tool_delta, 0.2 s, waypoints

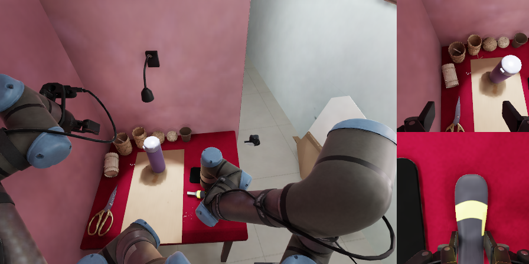R 25 917 438, 0 100 0, -11 0 -99, 37. L -390 503 464, -1 87 49, 100 2 0, 88. Camera 937, -2 74 67, 100 3 0

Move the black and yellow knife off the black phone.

R500500500500500500520
